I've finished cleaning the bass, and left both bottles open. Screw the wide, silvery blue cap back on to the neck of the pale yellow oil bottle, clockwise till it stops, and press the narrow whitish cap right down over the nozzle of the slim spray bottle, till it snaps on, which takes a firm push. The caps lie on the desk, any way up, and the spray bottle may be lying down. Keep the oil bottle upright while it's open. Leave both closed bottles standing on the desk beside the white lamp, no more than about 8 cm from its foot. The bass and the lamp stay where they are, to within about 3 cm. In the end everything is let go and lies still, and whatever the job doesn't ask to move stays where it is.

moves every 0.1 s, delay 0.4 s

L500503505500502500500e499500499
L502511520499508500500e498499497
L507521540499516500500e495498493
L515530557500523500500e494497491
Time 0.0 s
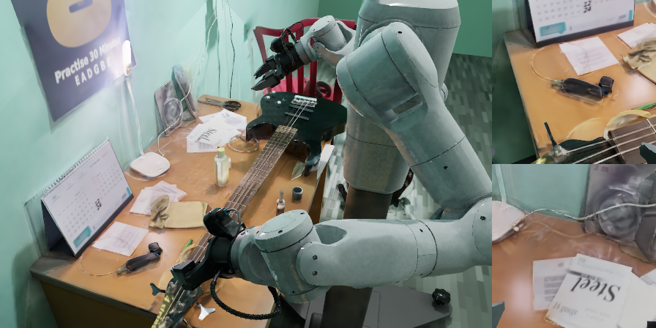C534 R506638559418557506506498600079e619628513 L475641385440558555567499574079e589615372

L527537568501528500500e492496489
L540539574501531499500e492496488
L553539574502533499500e491495488
L562534569504533499500e491495488
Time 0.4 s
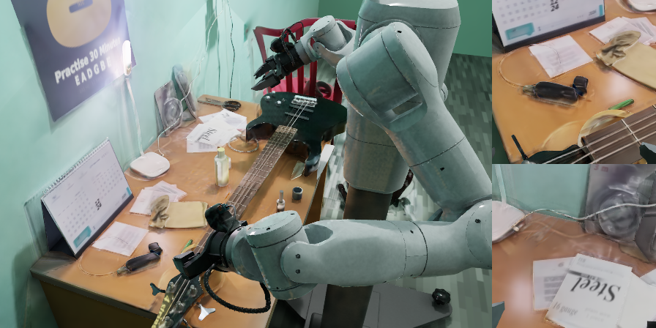C534 R506638559418557506506498600079e619628513 L477646397449558564578501562079e588615371

L567530559505530498500e492495489
L564523546505525498500e493495491
L553516532505519498500e495496493
L533509518503512498500e497498496
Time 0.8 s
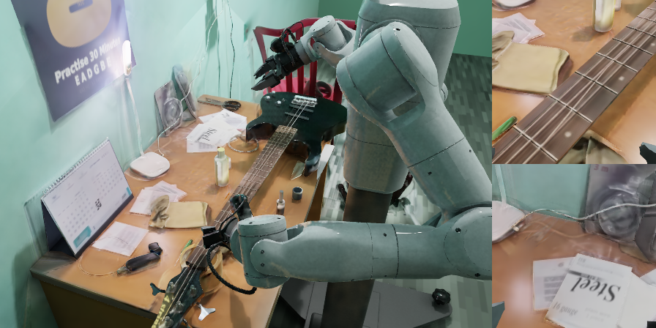C534 R506638559418557506506498600079e619628513 L494661426481556581598502521079e584613366

L514504506501505499500e498500499
L503501501
hold
hold
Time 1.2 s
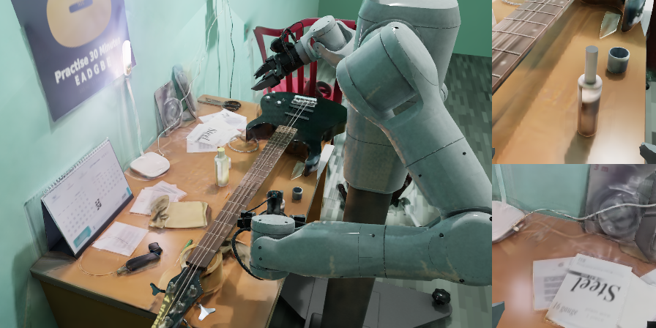C534 R506638559418557506506498600079e619628513 L517669443510550586599500489079e582611363

hold
L501503505500500500469
L502506511500500500469
L501506514500499500482
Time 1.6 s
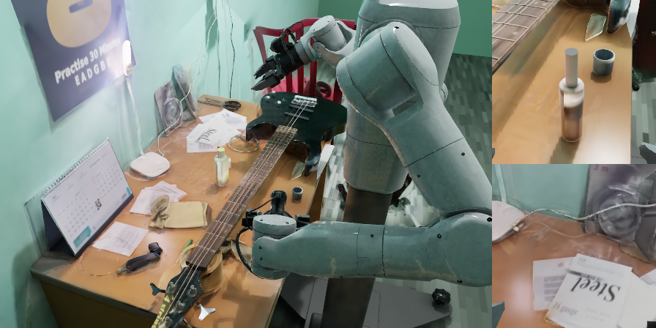C534 R506638559418557506506498600079e619628513 L519670444512549586599500486079e582611363

L501505514
L501505514e495504501
L501505514e494505502
L502505510
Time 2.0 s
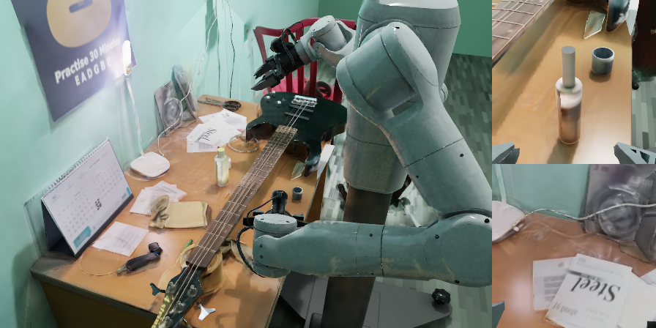C534 R506638559418557506506498600079e619628513 L520672446512550586599500486050e581612363

L501504511501500499500
L500505513
L500506514
L501506514
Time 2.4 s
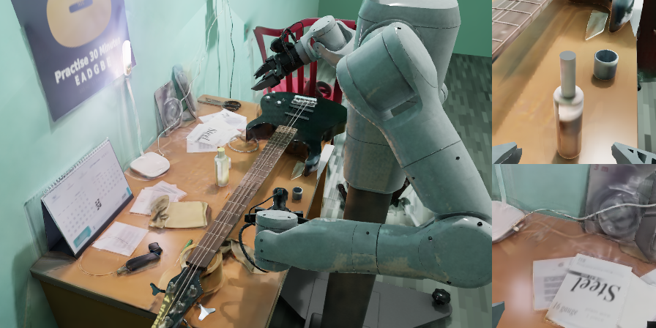C534 R506638559418557506506498600079e619628513 L520674451512550586599500486049e580614365

L501506514
L501506514
L500504511
L501504511
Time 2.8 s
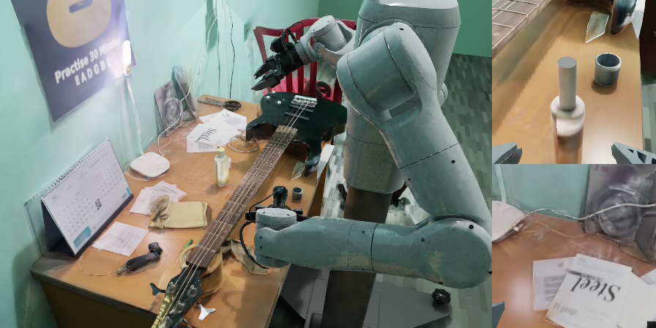C534 R506638559418557506506498600079e619628513 L521676456512550586599500486049e580616366

L500506512
L501506512
L500504509
L500502506
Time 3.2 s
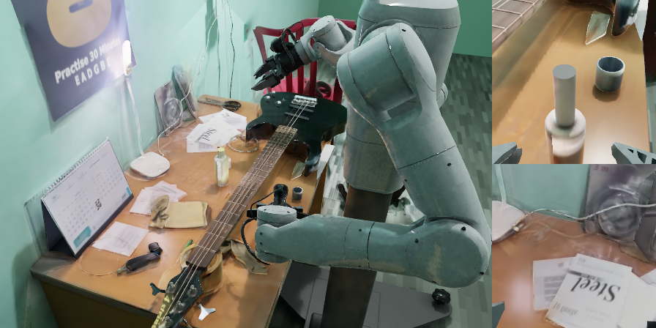C534 R506638559418557506506498600079e619628513 L522679461512549586599500486049e579619369

L499501503501500500460
L499500501501500500460
L499499501500500500466
L499499501500500500484
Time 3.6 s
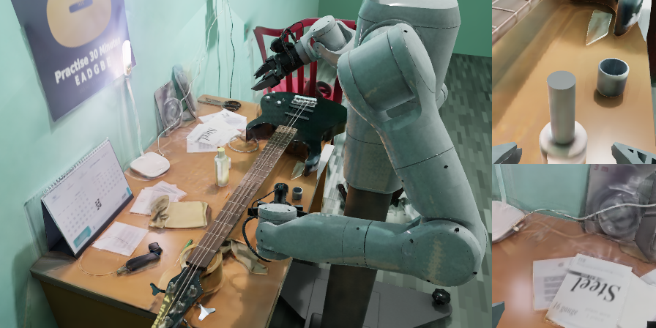C534 R506638559418557506506498600079e619628513 L522681465512549586599500486049e578620371

L499499501500500500486
L500499500500500500486
L500500500500500500486
L498489507
